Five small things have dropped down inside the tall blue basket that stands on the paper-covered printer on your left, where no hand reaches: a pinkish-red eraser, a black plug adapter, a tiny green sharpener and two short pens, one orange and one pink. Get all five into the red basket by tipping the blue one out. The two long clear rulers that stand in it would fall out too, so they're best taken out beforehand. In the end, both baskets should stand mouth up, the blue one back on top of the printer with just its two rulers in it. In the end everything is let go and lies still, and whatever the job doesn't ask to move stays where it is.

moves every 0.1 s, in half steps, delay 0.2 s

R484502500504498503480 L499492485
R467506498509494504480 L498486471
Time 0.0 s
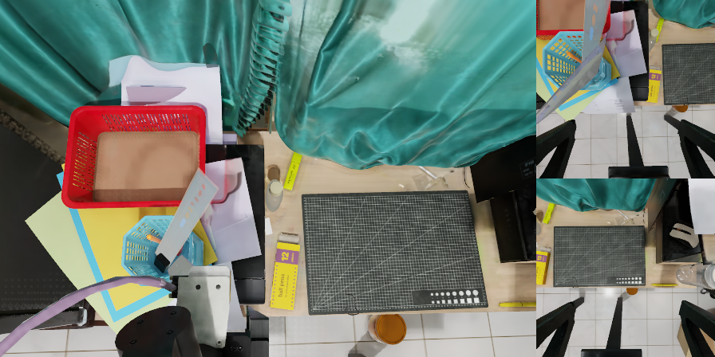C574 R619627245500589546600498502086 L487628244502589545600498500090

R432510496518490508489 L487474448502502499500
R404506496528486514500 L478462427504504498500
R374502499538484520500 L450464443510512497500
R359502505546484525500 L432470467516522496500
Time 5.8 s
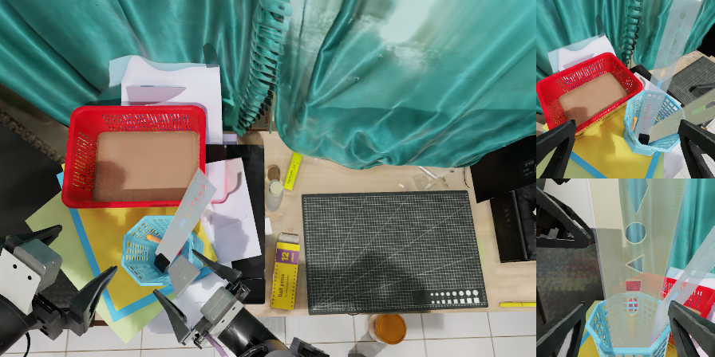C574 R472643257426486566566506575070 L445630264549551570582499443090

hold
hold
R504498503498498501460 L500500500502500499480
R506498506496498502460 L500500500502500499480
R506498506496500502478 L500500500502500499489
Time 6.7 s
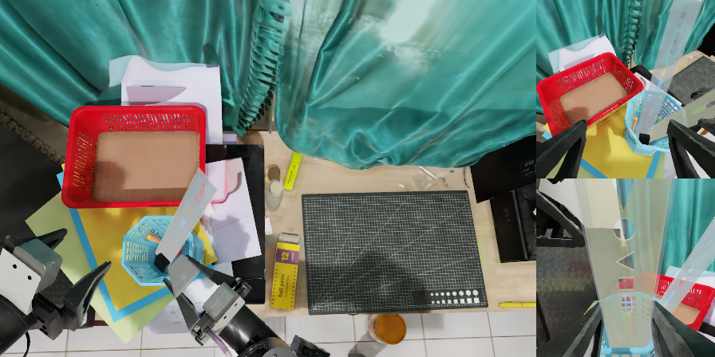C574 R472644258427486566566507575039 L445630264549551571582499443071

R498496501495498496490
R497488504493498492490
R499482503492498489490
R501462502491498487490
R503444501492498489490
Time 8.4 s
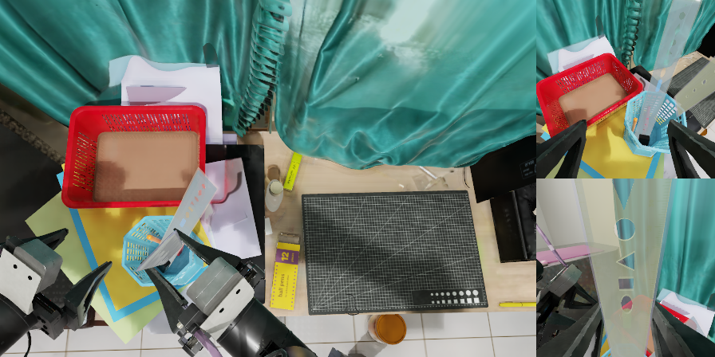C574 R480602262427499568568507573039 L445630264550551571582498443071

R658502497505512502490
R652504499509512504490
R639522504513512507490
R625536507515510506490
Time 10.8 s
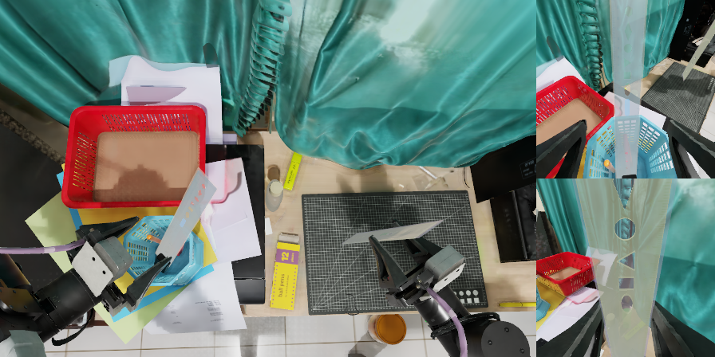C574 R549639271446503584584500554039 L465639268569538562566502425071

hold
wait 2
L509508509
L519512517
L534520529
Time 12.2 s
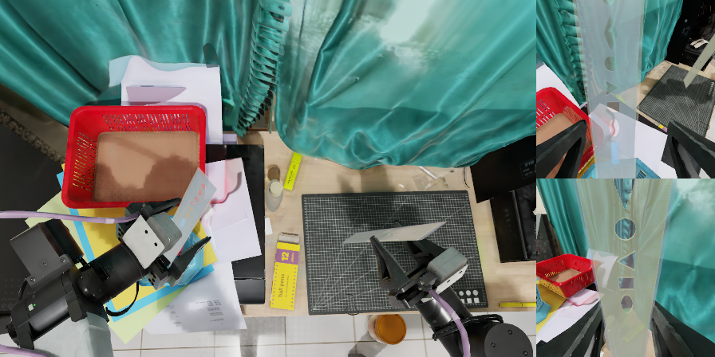C574 R549638271446503584584500554039 L478645277571537560564500423071

L492504507
L494500506
L494500506
L496500505
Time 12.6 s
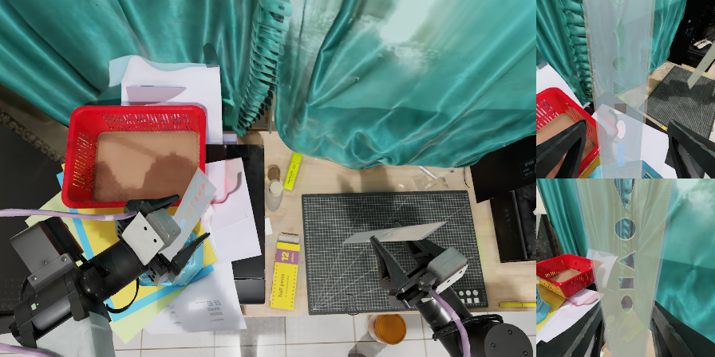C574 R549638271446503584584500554039 L477645278571537560565501424071

L496502502
L496506502
L498506501
L498504501
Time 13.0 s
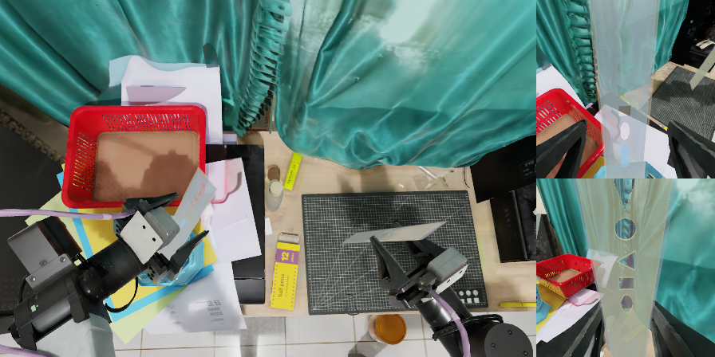C574 R549638271446503584584500554039 L477645278570537561566502425071

hold
hold
hold
hold
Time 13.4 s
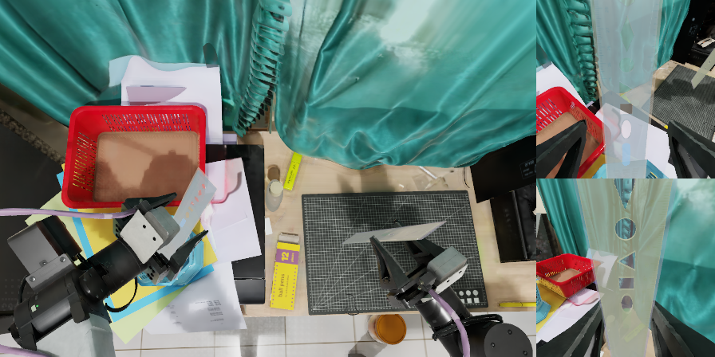C574 R549639271446503584584500554039 L477645278569538561566502425071

L500502500500500500460
L500502500500500500460
L500502500500500500478
L500502500500500500491
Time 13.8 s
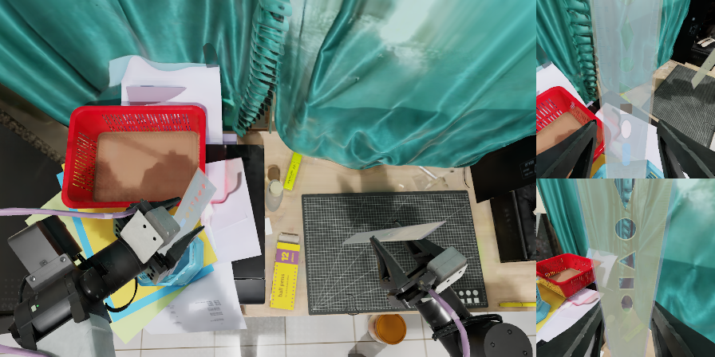C574 R549639271446503584584500554038 L477645278569538561566502425039

L500502500500500500491
L500502500500500500491
L505486502
L509470504
L515440510501498497490
L519412514
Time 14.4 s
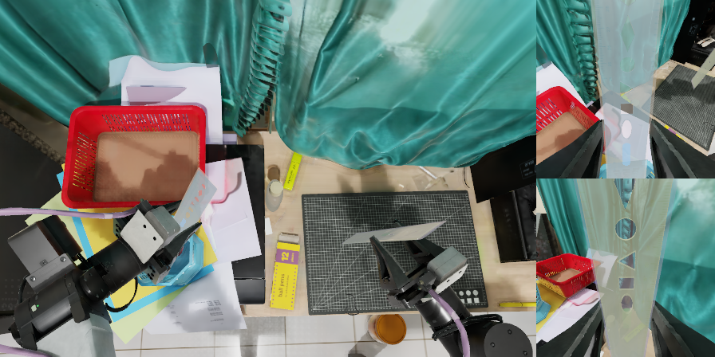C574 R549639271446503584584500554038 L477645279569538561566501425039

L519374517506492494490
L515354515509486491490
L499340507510480485490
L482328505512478484490
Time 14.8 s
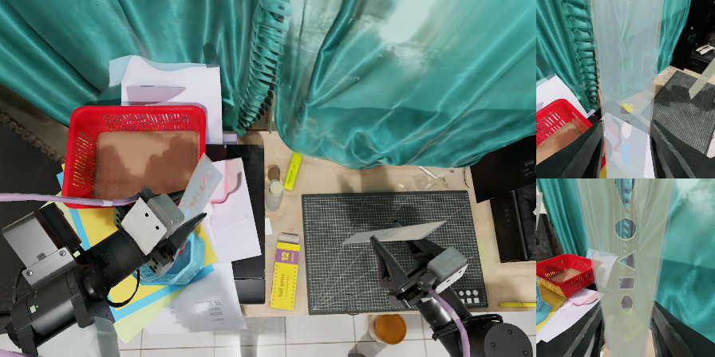C574 R549639271446503584584500554038 L480629281568536564568501427039

L471332505514478483490
L469338501513480482490
L480374497507476484490
L497400499502472487490
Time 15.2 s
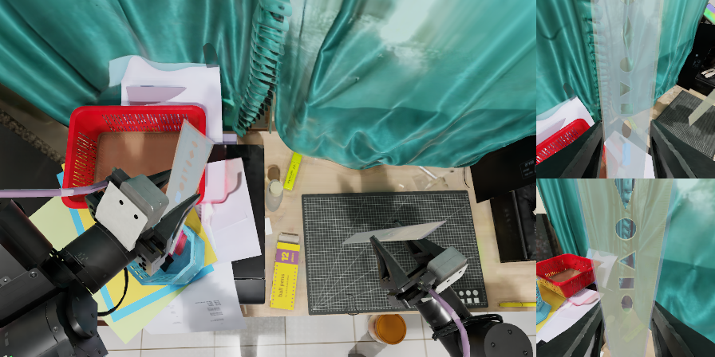C574 R549639271446503584584500554038 L478609282563529572575501434039

L529444502492462498490
L549478510485450506490
L565510519476440511490
L557524526474430514490
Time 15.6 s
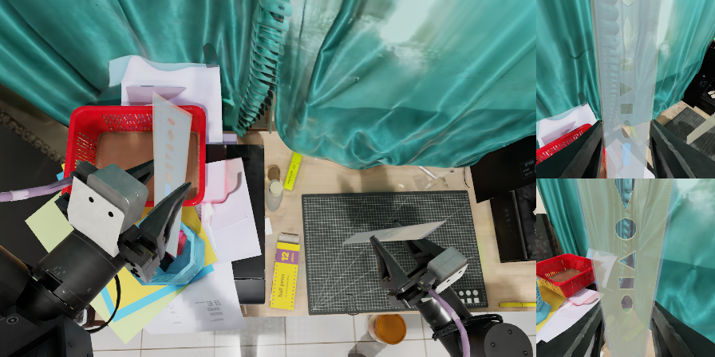C574 R549639271446503584584500554038 L483599281553531579584496445039

L534552529465426519490
L518580529457424521490
L490620519448434522490
L471654509440444519490
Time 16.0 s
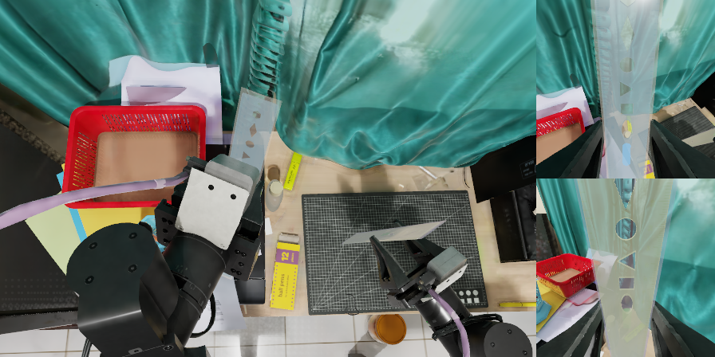C574 R549639271446503584584500554038 L500605282531548582594495467039

L457678505433458516490
L457686501433466514490
L468680495434476513490
L480672488436482512490
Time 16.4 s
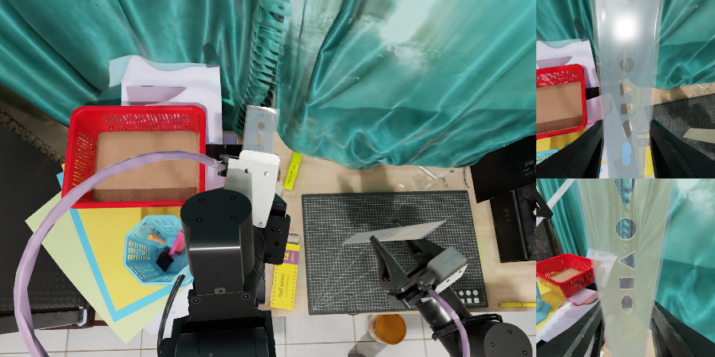C574 R549639271446503584584500554039 L499629283512574566599496488039

L483666489437486510490
L484666488437486510490
L486662487439486509490
L488650491444488510490
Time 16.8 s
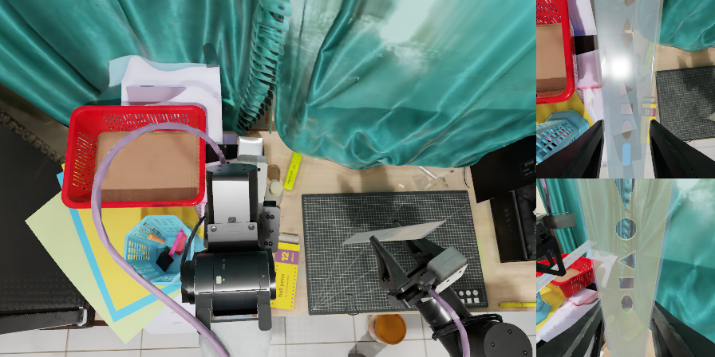C574 R549639271446503584584500554039 L498657281506593536600495495039

L489620497461490508490
L488600500474492507490
L488576502488494507490
L489568504494496506490
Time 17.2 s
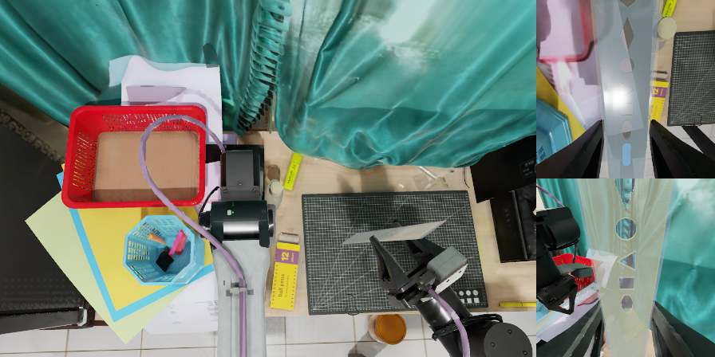C574 R549639271446503584584500554039 L498680278503599511600497499039

L491564505497498506490
L492558507498498505490
L490542508
L490528508
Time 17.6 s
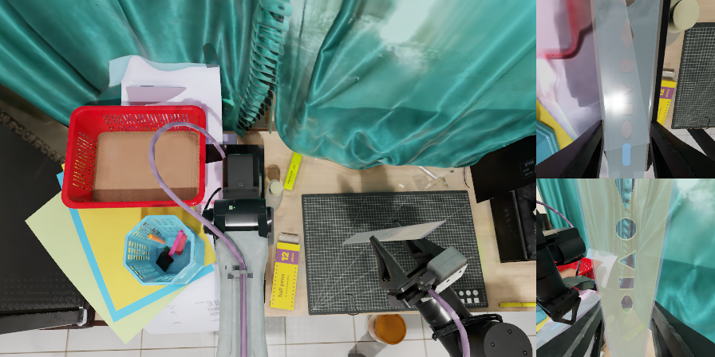C574 R549639271446503584584500554039 L497688278503600509600497500039

L490520508
L490518503
L491518500496498505490
L493516499496498505490
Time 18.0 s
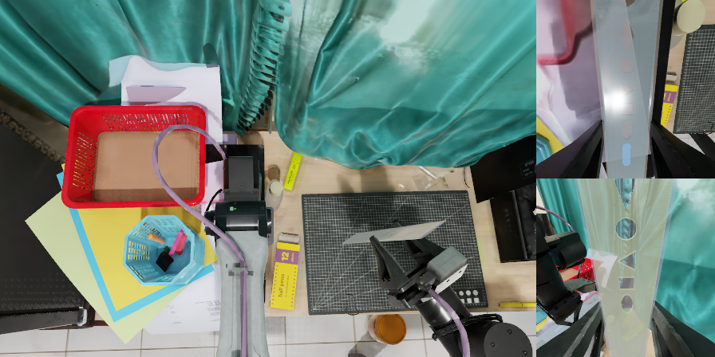C574 R549639271446503584584500554039 L497689279502599511600498500039

L495510498
L496502502
L499496503
L499496503
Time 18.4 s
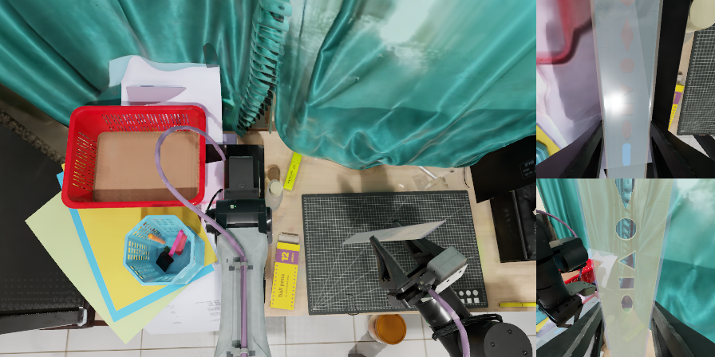C574 R549639271446503584584500554039 L496691278500600508600500501039

L501496502
L501496502
L501496502
L501498502
L501496502
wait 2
L501498502502500499540
L501498502502500499540
L501498502502500499537
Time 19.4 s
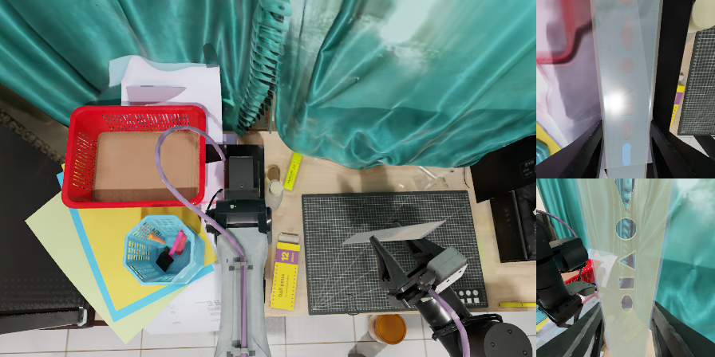C574 R549639271446503584584500554039 L496691278500600508600500501064

L501498502502500499512
L501498502502500499506
hold
hold
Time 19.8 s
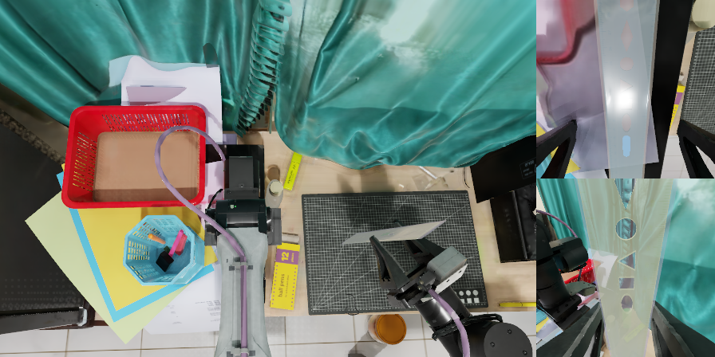C574 R549639271446503584584500554039 L496691279500600509600500501088

hold
L500482496
L501466493
L503436480504496503500
L502406471512494505500
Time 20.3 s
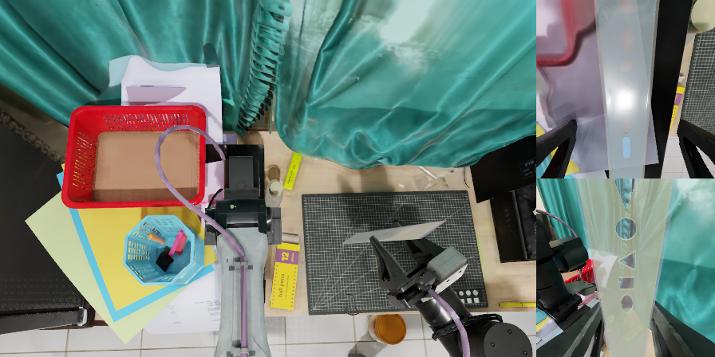C574 R549639271446503584584500554039 L496691279500600509600500501088

L502400458525486509500
L498418442534478516500
L492442427544468522500
L486448433556460526500
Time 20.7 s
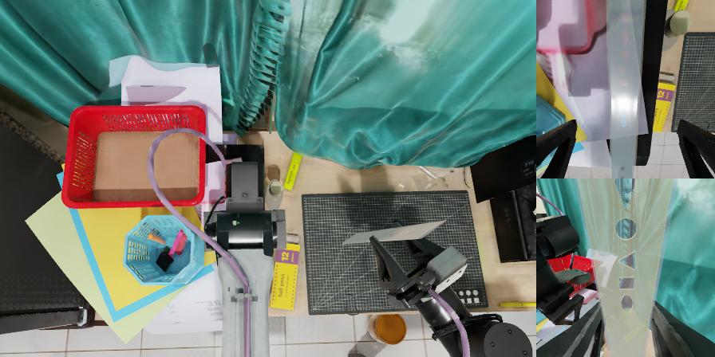C574 R549639271446503584584500554039 L497677273497598519600502506088

L479442441571454529500
L473430451582448533500
L455444463586444532500
L437458473587442534500
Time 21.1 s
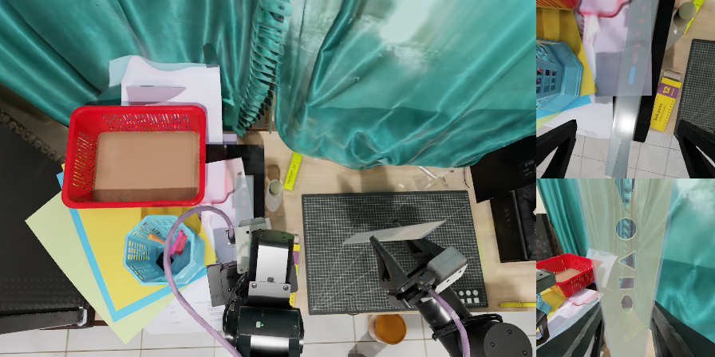C574 R549639271446503584584500554039 L498671257480588542597511523088

L420482483584442532500
L412488489583444530500
L418484497579450527500
L428474503575456525500
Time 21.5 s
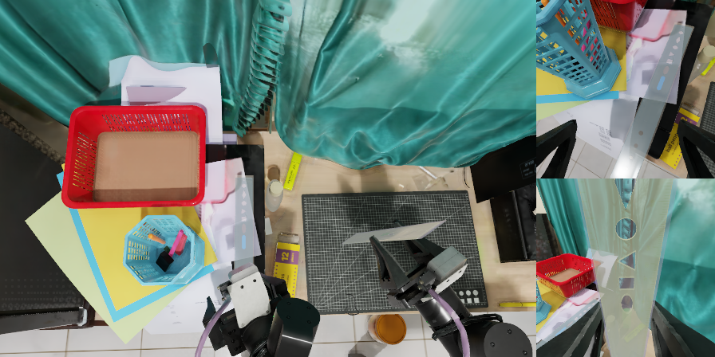C574 R549639271446503584584500554039 L489672249455565562586513549088

L442466511569464521500
L450472514560470517500
L461482517547480515500
L465490519540486515500
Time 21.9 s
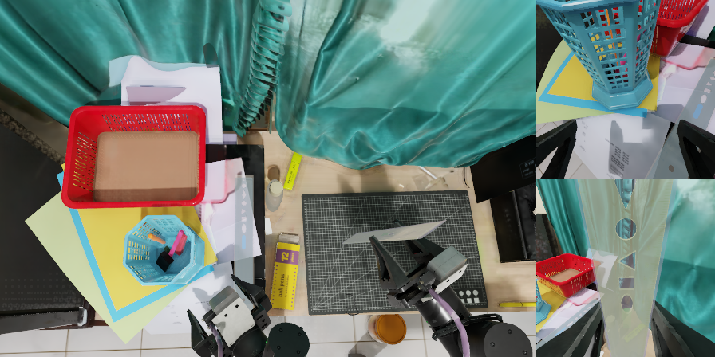C574 R549639271446503584584500554039 L481675248439542567576507565088

L468492520532490512500
L472492520529492511500
L477484520528494510500
L478486519525496509500
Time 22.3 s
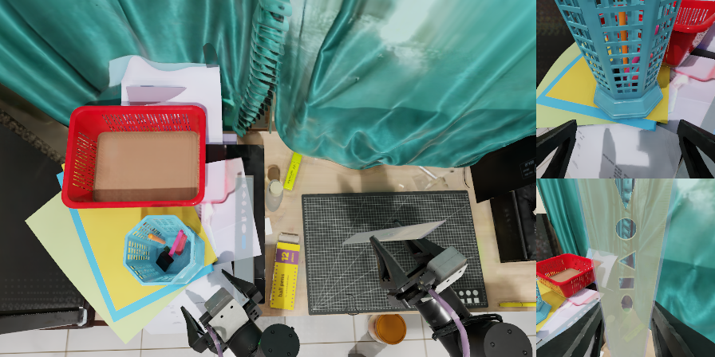C574 R549639271446503584584500554039 L477680250434532568573505568088

L476488518520496507500
L476490518517498506500
L477490520515500506500
L477490524515502506500
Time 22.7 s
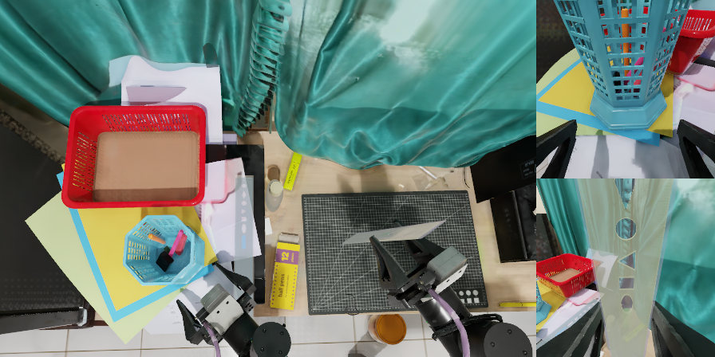C574 R549639271446503584584500554039 L474682253432526568571503570088

L479488528515502506500
L480488527512502505500
L490486519510502506500
L494486510507502505500
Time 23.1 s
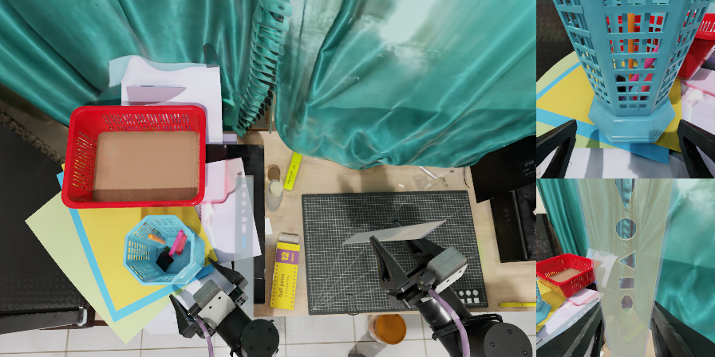C574 R549639271446503584584500554039 L471683256431522569571501570088

L496490505505502504500
L496492502
L496494500
L495496498
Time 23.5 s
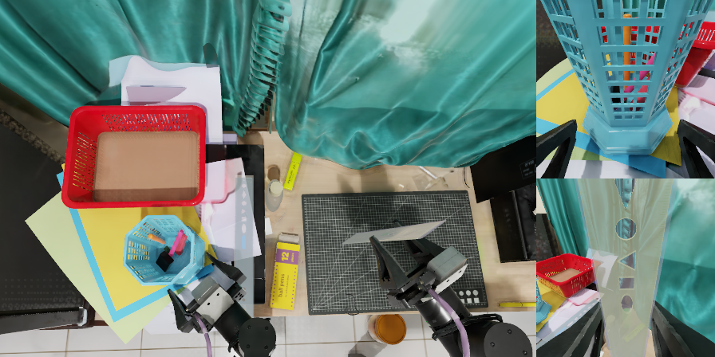C574 R549639271446503584584500554039 L471682257432520570572500570088

L495498498
hold
hold
hold
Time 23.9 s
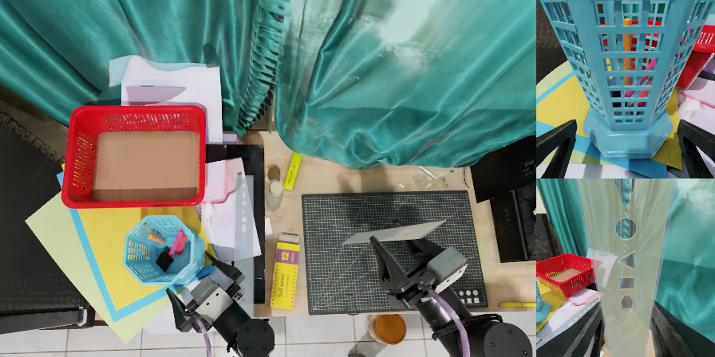C574 R549639271446503584584500554039 L470681258432519570572500570088

hold
L501504497
L501504497
L496506502
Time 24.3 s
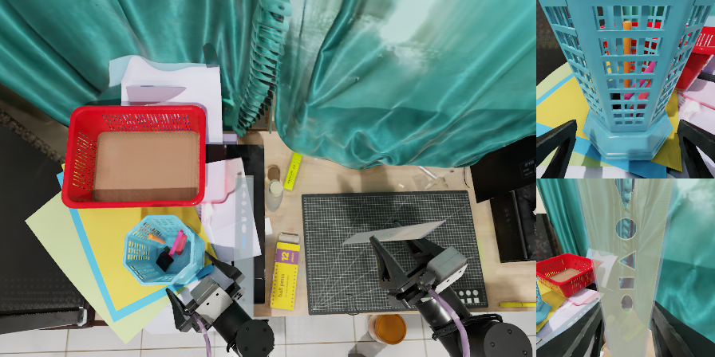C574 R549639271446503584584500554039 L470681258432519571572500569088

L493508508
L489510513500498500500
L490506519
L492500523
L492496523
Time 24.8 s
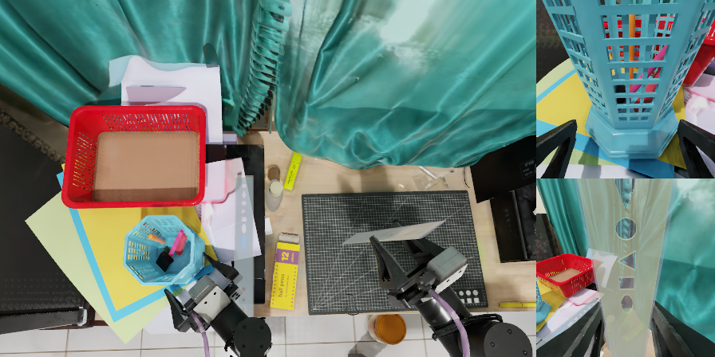C574 R549639271446503584584500554039 L468684258431520569571502570088

L491494521
L490494519504500500500
L490496519
L490498519
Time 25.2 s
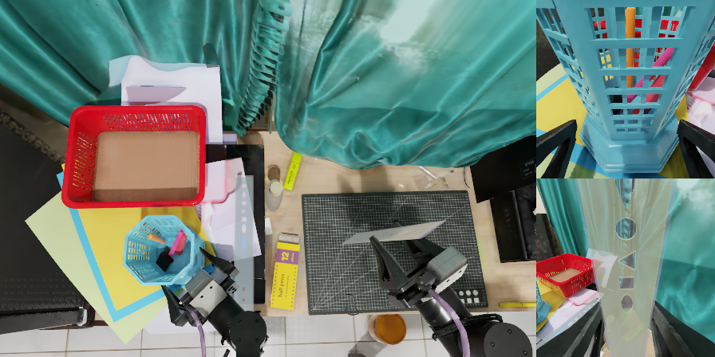C574 R549639271446503584584500554039 L467684260431519569571501571088

L489496522504500503500
L489498522
L493498516
L496498509
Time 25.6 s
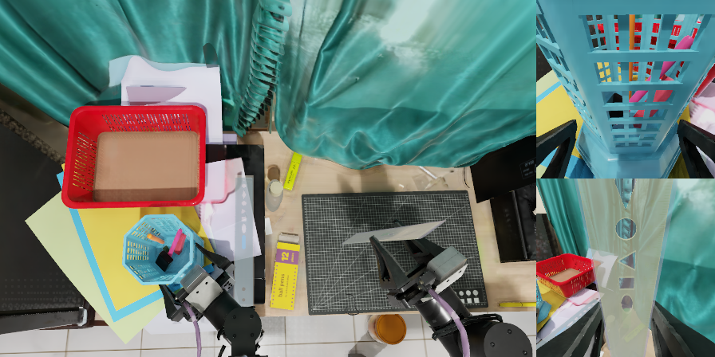C574 R549639271446503584584500554039 L465683263430518569570500571088

L498498505
L498500505
L498498505
L498500505
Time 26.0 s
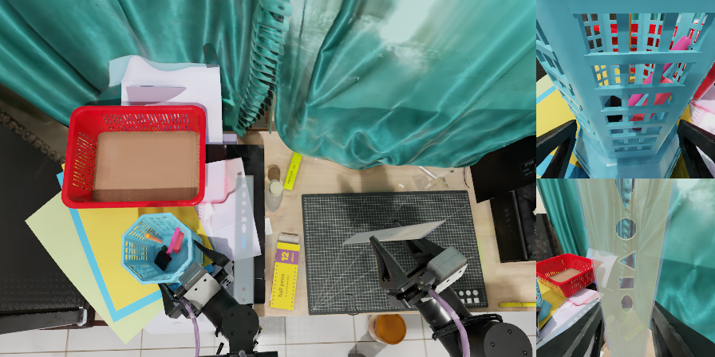C574 R549639271446503584584500554039 L464683263430518569571500571088

L500500504
hold
hold
hold
